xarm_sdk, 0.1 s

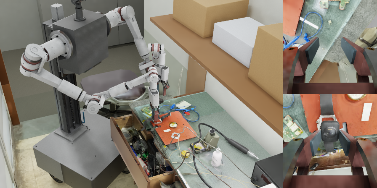R 483 48 54, 4 5 -100, 76 -65 0, 37. L 408 238 93, 0 1 -100, -99 10 0, 48. Camera 1298 -1298 1292, -46 68 -56, 83 56 0
right.set_servo_cartesian([483.3, 48.0, 53.7, 179.9, -3.7, 49.1])
right.set_gripper_position(405)
left.set_servo_cartesian([407.8, 238.4, 92.8, -179.8, 0.5, -95.9])
left.set_gripper_position(521)

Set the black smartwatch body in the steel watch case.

right.set_servo_cartesian([481.6, 48.6, 52.8, 180.0, -3.9, 48.8])
right.set_gripper_position(285)
left.set_servo_cartesian([406.8, 233.6, 92.7, -180.0, 0.2, -96.3])
left.set_gripper_position(529)
